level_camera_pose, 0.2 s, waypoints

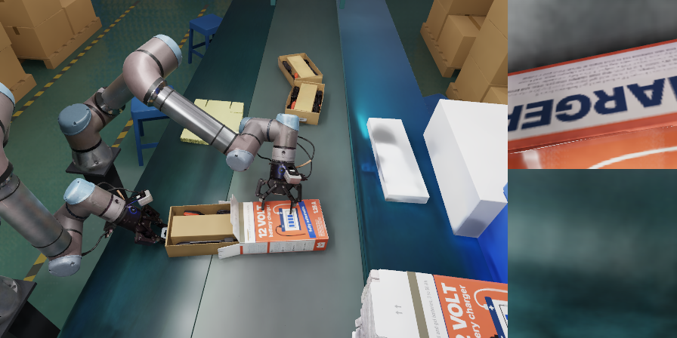R -297 942 629, 66 75 4, -6 0 100, 50. L 77 890 680, -11 77 -63, 98 0 -18, 87. Camera 961, 0 71 70, 100 0 0
R426735407566575504494500600050 L519722420489577437598500482087

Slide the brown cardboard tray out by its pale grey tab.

R420735407566575504494500600009 L519722420489577437598500483088
